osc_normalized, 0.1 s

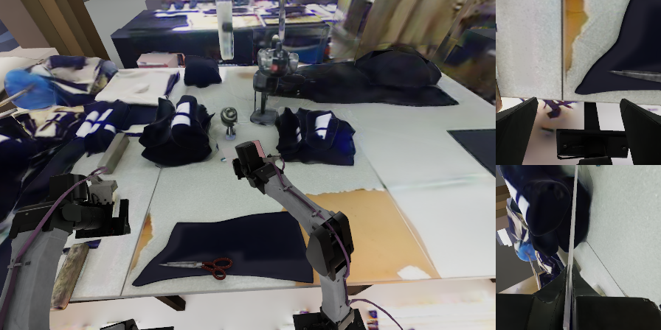R 521 -30 253, 83 14 -55, -54 -10 -84, 2. L 269 354 251, 47 1 -88, 0 -100 -1, 84. Camera -48 -41 853, 68 -5 -73, -8 -100 -1

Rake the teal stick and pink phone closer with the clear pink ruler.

[0.008, 0.003, -0.031, -0.011, 0.029, 0.006, 1.00, 0.000, 0.000, 0.000, 0.000, 0.000, 0.000, -0.95]
